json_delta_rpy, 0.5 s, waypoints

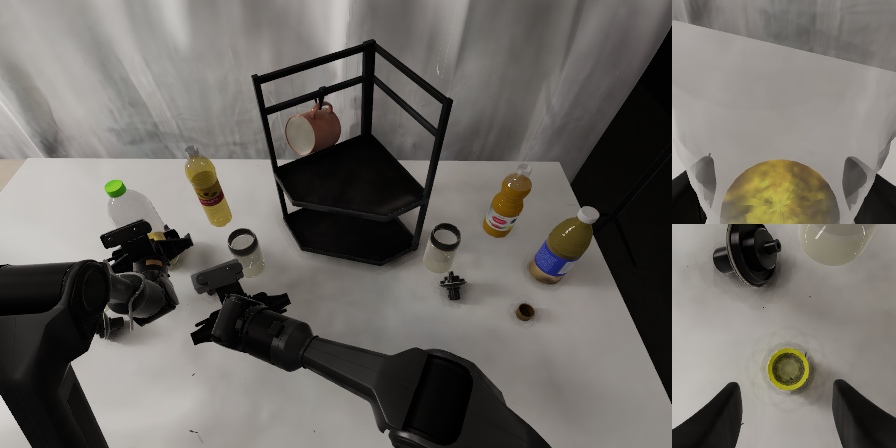R 292 203 68, 43 25 -87, 48 -88 -1, 52. L 452 433 83, 82 46 -33, 49 -87 0, 75. Camera 2 1 717, 62 5 -79, 5 -100 -3

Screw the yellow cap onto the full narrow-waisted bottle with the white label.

{"right": {"position": {"x": 16.8, "y": 8.4, "z": -52.1}, "rotation": {"roll": -0.2, "pitch": 0.4, "yaw": 0.1}, "grip": 0.53}, "left": {"position": {"x": 0.2, "y": -0.4, "z": 0.0}, "rotation": {"roll": -0.1, "pitch": 0.0, "yaw": -0.2}, "grip": 0.34}}
